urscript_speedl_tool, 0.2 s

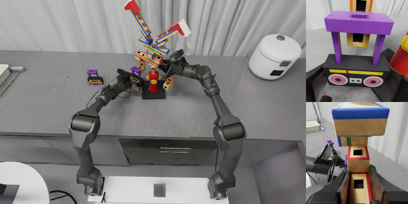R 50 620 633, -76 29 58, 61 2 79, 31. L -97 795 687, 52 40 75, 82 -1 -57, 87. Camera 870, 0 83 55, 100 0 0

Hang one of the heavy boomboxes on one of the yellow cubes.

speedl(in_tool([0.000, 0.000, 0.000, 0.00, 0.00, 0.00]), a=5) # right
rq_move(255) # right
speedl(in_tool([0.035, -0.006, 0.003, 0.01, 0.03, 0.02]), a=5) # left
rq_move(138) # left
